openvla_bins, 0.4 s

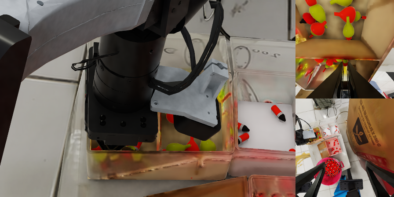R 229 67 458, 10 18 98, 95 27 -15, 98. L -37 42 795, -15 58 80, 4 81 -58, 12. Camera 703, 6 -58 -81

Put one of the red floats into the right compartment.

128 128 128 128 128 128 255 128 128 128 128 129 127 6
